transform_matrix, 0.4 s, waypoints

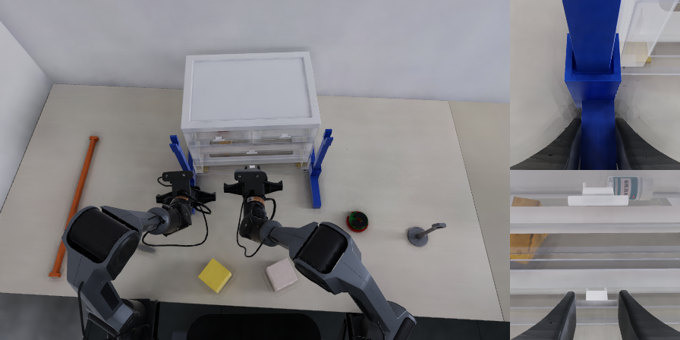R 408 22 54, 90 8 -43, 9 -100 0, 29. L 351 204 20, 64 5 -77, 9 -100 1, 22. Camera 10 -6 937, 41 2 -91, 5 -100 0
right matrix: 0.427 0.089 0.900 0.408 0.040 -0.996 0.079 0.022 0.903 0.002 -0.429 0.054; gripper: 0.029
left matrix: 0.766 0.093 0.635 0.351 0.078 -0.996 0.052 0.204 0.638 0.010 -0.770 0.020; gripper: 0.022

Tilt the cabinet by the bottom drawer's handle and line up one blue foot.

right matrix: 0.496 0.088 0.864 0.392 0.043 -0.996 0.077 0.019 0.867 -0.001 -0.498 0.022; gripper: 0.000
left matrix: 0.762 0.077 0.643 0.351 0.062 -0.997 0.046 0.200 0.645 0.004 -0.764 0.022; gripper: 0.000
